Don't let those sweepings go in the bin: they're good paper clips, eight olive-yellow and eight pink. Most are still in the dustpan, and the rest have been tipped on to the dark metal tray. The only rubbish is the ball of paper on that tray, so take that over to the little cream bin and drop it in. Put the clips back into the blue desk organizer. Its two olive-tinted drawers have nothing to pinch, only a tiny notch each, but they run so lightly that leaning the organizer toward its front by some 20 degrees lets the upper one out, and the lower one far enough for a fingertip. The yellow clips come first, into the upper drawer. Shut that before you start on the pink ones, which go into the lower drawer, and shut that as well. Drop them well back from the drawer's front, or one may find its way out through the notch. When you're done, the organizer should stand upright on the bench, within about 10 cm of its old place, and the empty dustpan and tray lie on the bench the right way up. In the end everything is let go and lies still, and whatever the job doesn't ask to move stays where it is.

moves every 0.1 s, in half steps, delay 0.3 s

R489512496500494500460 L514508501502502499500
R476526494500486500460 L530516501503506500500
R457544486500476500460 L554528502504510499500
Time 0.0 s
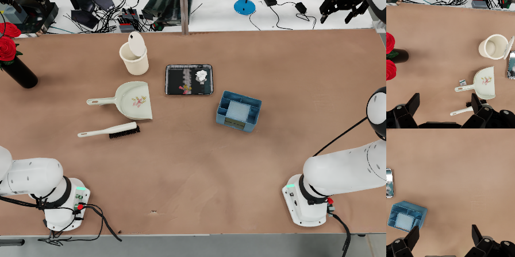C565 R629671430497600502600503501088e624619311 L354665438503600506600497508089e359620316

R445560481502468499460 L575538503507514499500
R437566474502464499465 L587544501509514498500
R438568469502462499476 L590544496512516498500
R439566464504460499486 L587542493512514498500
R442566465504460499500 L585542490512514498500
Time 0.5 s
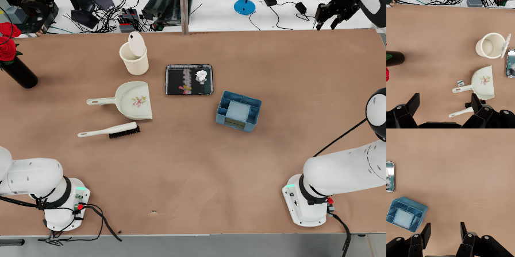C565 R623677429497600500599503512049e624619310 L360669440503600506600497504089e359620316

R443566462504460499500 L585540490510514497500
R443566462504460499500 L585542490512514495500
R442564465504460499500 L585542490512514495500
R442564465504460499500 L585542490512514495500
R444564466504460499500 L585540490510516497500
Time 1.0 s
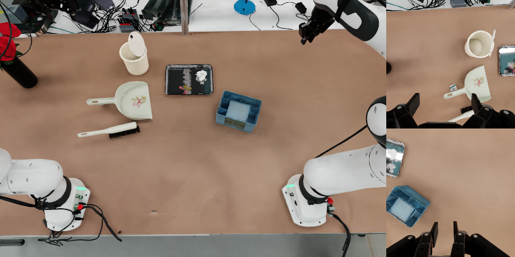C565 R610690426497600499594503535030e622619307 L377678441505599511600496494089e362619313

R444564466504462499500 L585540490512516498500
R442564468504462499500 L585540492512516498500
R443564469503460500500 L585540492513516497500
R443562469503460500500 L583540494510516497500
R445562471503460500500 L581540495510516497500
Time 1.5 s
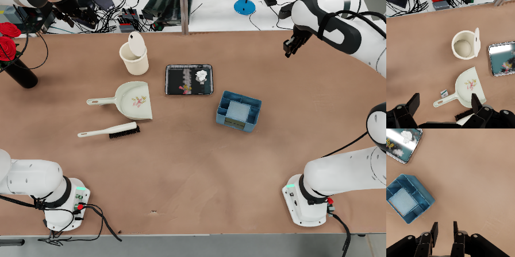C565 R598703421498600499583502556030e621618305 L393687441507599515599495484089e364619311

R441564473503460500500 L583540496510516497500
R440566474503460500500 L584542501510516497500
R441570476503460500500 L585544502510516497500
R444572479503460500500 L586546504510516497500
R448574481502458499500 L585546505510516497500
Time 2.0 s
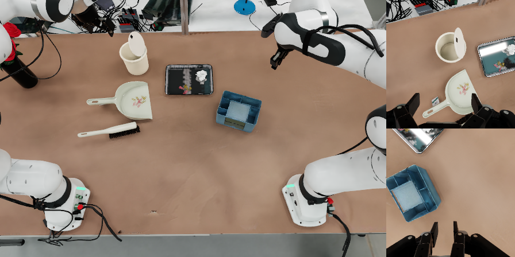C565 R587715416499600499567501575030e620618305 L408694440510598519597495474089e366619311

R449576482502458499500 L585546505512516498500
R454578486502458499500 L583546506512516498500
R459580488503458497500 L583546506510516500500
R465582490503470497500 L583544509510516500500
R471584490503480497500 L583544509510516500500
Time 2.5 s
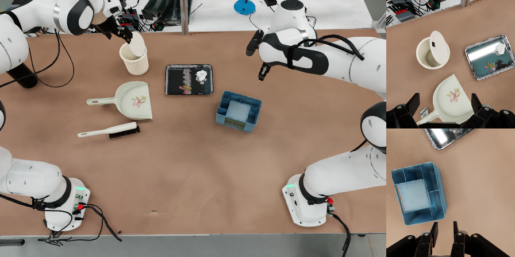C565 R576729412499600499546502589030e618619309 L425703440514596522594494465089e368620314

R479588494502488499500 L584544511512516498500
R483590496503492500500 L586544510512516498500
R492588499 L587544511512514498500
R496584501 L589544510512514498500
R498556501 L589544510510514500500
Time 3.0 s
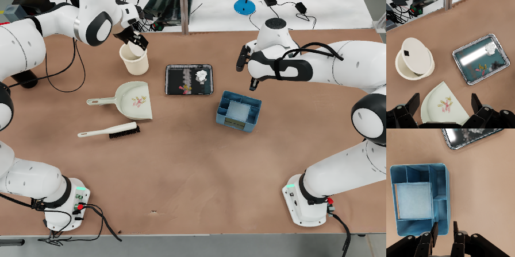C565 R569745409500600499533502594030e614621316 L440711440518595525589495455089e371622320

R498530501 L590542511510514500500
R500508503 L592540514510512497500
L595538517510512497500
R500496500 L595540520510512497500
L595540520510514497500
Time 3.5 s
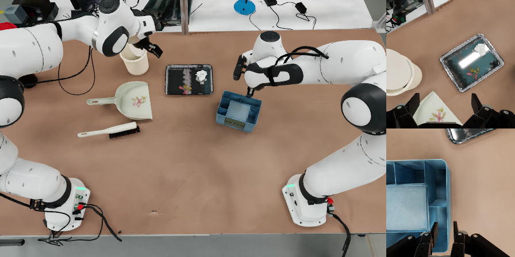C565 R568757409499600498532502595030e612623323 L455721439520594528584498445089e375626326

R503498497 L596542522509514495500
R503498497 L594544523509514495500
R503498497 L593548524509514495500
R503498497 L591550526512514495500
R503498497 L590554530512514495500
